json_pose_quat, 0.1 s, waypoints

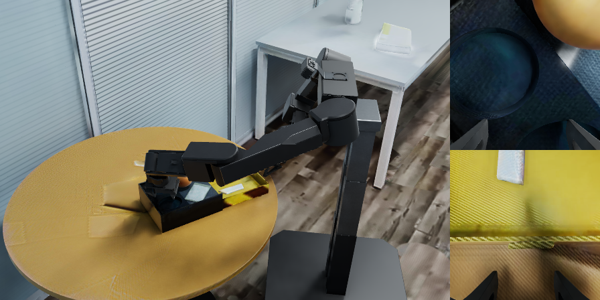R 234 -46 31, 48 37 -80, 61 -79 0, 45. L 566 218 85, 0 -28 -96, -100 1 0, 64. Camera 161 1562 1229, 11 -82 -56, -99 -14 0
{"right": {"position": [0.234, -0.046, 0.031], "rotation": [0.102, -0.898, -0.304, -0.303], "gripper": 0.045}, "left": {"position": [0.566, 0.218, 0.085], "rotation": [0.098, 0.698, -0.702, 0.099], "gripper": 0.064}}

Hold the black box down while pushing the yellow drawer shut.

{"right": {"position": [0.245, -0.036, 0.030], "rotation": [0.103, -0.896, -0.306, -0.304], "gripper": 0.046}, "left": {"position": [0.564, 0.218, 0.075], "rotation": [0.099, 0.701, -0.700, 0.091]}}
